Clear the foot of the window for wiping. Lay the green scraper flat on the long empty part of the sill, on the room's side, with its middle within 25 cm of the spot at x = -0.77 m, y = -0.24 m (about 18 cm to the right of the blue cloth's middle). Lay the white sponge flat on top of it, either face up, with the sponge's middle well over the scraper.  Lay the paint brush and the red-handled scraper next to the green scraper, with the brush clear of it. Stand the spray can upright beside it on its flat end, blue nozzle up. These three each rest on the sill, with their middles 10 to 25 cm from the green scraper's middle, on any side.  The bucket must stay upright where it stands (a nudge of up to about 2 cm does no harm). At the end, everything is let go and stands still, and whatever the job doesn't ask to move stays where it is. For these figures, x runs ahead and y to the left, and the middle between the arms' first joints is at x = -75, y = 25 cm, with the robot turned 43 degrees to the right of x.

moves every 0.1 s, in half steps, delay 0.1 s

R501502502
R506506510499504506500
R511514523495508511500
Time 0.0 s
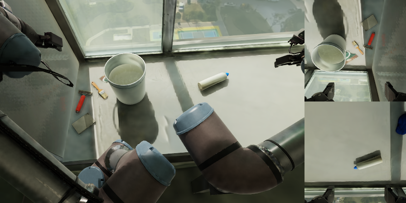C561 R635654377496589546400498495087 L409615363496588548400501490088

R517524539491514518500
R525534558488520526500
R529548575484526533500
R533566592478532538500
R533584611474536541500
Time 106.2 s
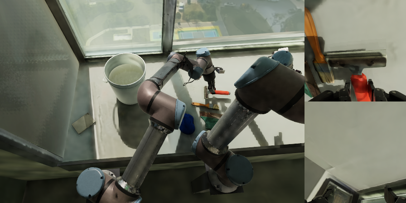C561 R684713413560572534431525568087 L600771416540586468529522593033

hold
L500510500
L500520500
L500524500
L500526500
L500524502
L500520502
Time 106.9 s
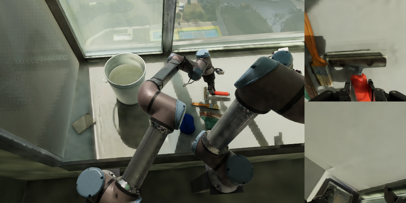C561 R684713413560572534431525568087 L600774416540586468529522593033

L500514502
L500508502
L500504502500500498527
L500502500500500498527
L500500500500500498527
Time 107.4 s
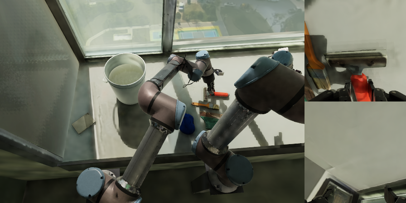C561 R684713413560572534431525568087 L601776417540586468529521593033

L498500500498500500527
L498498500500500500523
L500496500500500500507
hold
hold
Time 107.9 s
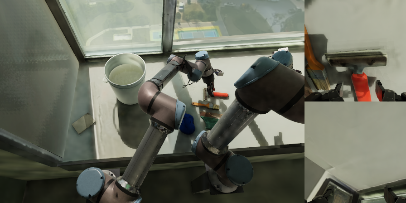C561 R684713413560572534431525568087 L600776416540586468529521593060

hold
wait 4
L500490500
L500480500
L500470500
L500462500
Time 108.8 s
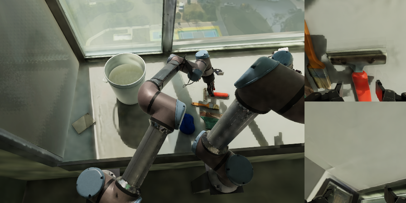C561 R684713413560572534431525568087 L600774416540586468529521593060

L500458500500500500511
L500456500500500500511
L500456500500500500528
L500456502500500500528
L500468502500500500520
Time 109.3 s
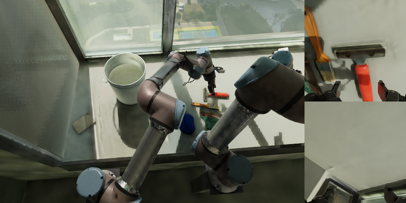C561 R684713413560572534431525568087 L600768416540586468529521593072

L500478502500500500517
L500488502500500500506
L500494502
hold
hold
